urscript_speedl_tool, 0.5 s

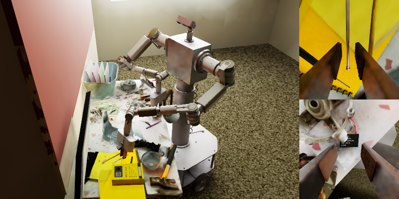R 70 1256 1704, 2 99 11, 71 -9 70, 41. L -171 1259 1196, -17 98 -13, -62 0 79, 22. Camera 1289, 0 56 83, 100 0 0

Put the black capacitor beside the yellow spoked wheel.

speedl(in_tool([0.001, -0.002, 0.008, 0.02, 0.00, 0.00]), a=5) # right
rq_move(129) # right
speedl(in_tool([0.000, 0.000, 0.000, 0.00, 0.00, 0.00]), a=5) # left
rq_move(187) # left
